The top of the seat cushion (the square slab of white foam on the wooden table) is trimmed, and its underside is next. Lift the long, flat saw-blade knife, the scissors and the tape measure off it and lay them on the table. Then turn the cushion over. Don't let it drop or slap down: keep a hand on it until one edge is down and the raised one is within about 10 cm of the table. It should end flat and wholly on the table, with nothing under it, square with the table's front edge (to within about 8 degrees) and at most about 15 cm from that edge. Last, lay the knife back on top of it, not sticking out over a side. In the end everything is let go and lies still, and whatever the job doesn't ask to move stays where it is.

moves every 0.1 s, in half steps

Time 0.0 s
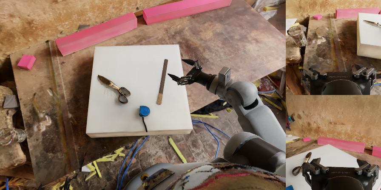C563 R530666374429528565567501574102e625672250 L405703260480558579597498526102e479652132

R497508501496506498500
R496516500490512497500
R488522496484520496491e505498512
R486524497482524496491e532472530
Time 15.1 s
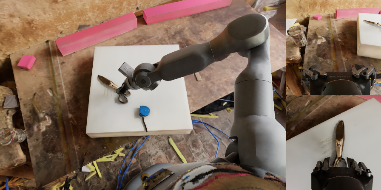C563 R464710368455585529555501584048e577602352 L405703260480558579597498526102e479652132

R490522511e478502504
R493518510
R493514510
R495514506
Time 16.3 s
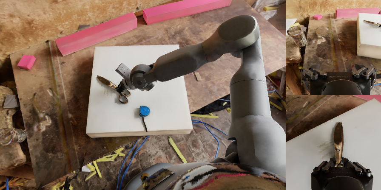C563 R460714371454584530555500583021e573604352 L405703260480558579597498526102e479652132

R510512494499500497481
R510512494499500497481
R510512494
R509510496
R507510495
R507510495
R507510495
R509510496
R509510496
R507510495
R507510495
R515486496
R521462499
R547436513498504499490
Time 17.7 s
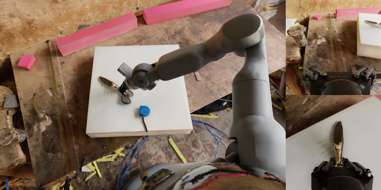C563 R465711370457585529556500583020e577602351 L405703260480558579597498526102e479652132

R560412528501508503490
R563424534503510504490
R556444526503508504490
R533470514e533472483
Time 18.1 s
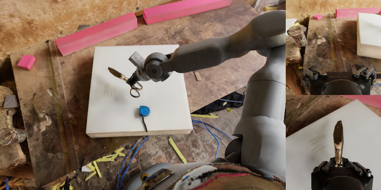C563 R478700374458585531560501580020e591596347 L405703260480558579597498526102e479652132

R534476517502504501490e529472483
R547476522502506501490
R562480529504508502490
R563486527503506504490
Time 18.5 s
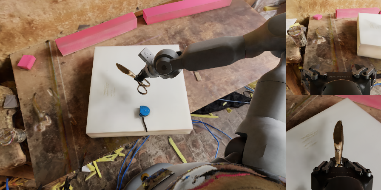C563 R488698378459585533563500578020e600594343 L405703260480558579597498526102e479652132

R562492524501506503490
R563494527502508501490e548492471
R562494529502508501490e545490469
R562494529504508502490
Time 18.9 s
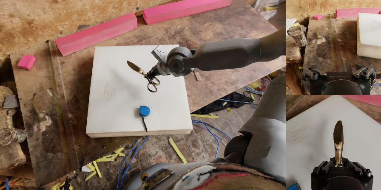C563 R502699382461585535567500574020e610594337 L405703260480558579597498526102e479652132

R563496530503508504490
R563498525501506503490
R563496530502508501490e543502463
R563494531504508502490e540500464
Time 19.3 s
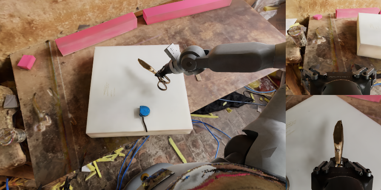C563 R515700386463585536570500571020e620597329 L405703260480558579597498526102e479652132

R562492533504508502490
R565496530502508501490
R564496532504508502490
R564496532503508504490
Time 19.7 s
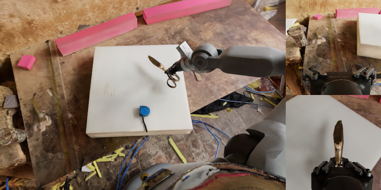C563 R529701390465585538573500568020e629602321 L405703260480558579597498526102e479652132

R564496532503508504490e538530456
R566496533504510502490e536534455
R566494533504510502490
R562496533504510502490
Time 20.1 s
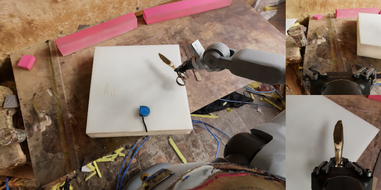C563 R543703394467585540577500564020e636610313 L405703260480558579597498526102e479652132

R534494526504506502490
R508490515
R497488510
R499490511
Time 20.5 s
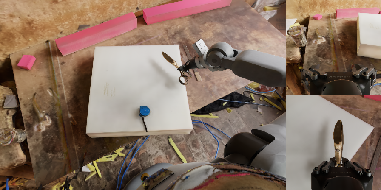C563 R545703396467585541578500563020e638613310 L405703260480558579597498526102e479652132

R497490510
R499492506
R497494505
hold
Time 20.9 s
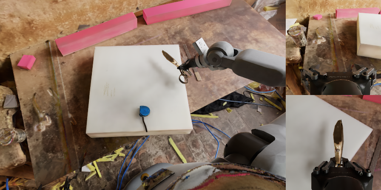C563 R545702397467585542578499563020e638613310 L405703260480558579597498526102e479652132

hold
hold
R513500504499510502527
R524500510501518503527
